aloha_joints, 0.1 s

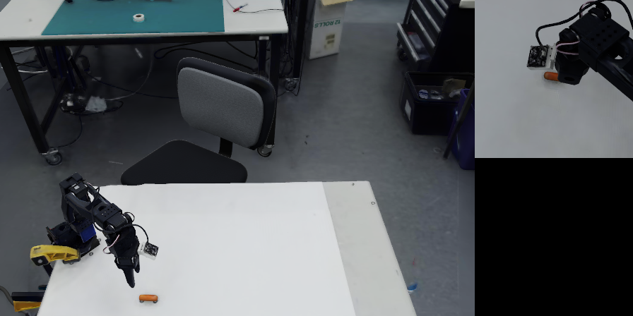R joints 86 11 -5 75 -51, 245 8 79, 15 -2 -99, -63 77 -11, 36. Camera 807 -232 949, -51 54 -67, 73 69 -1
[1.498, 0.188, -0.079, 1.301, -0.896, 0.32]

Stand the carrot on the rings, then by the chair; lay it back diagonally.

[1.502, 0.057, 0.033, 1.297, -0.892, 0.33]
